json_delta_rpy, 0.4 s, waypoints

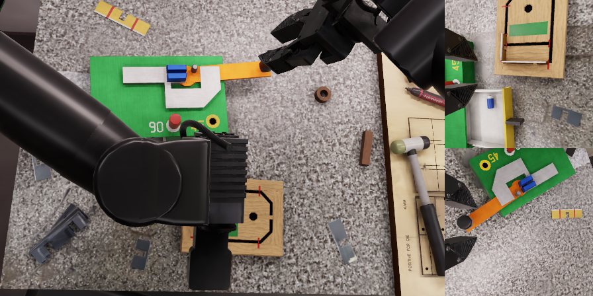R 532 -43 124, 5 34 -94, 99 -17 0, 40. L 331 15 86, 27 9 -96, -31 95 0, 31. Camera 142 55 866, 28 -9 -96, 30 -94 18

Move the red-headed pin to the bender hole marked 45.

{"right": {"position": {"x": 0.1, "y": -0.1, "z": -0.1}, "grip": 0.39}, "left": {"position": {"x": 58.6, "y": 43.1, "z": 21.4}, "rotation": {"roll": 0.9, "pitch": -2.8, "yaw": 3.3}}}
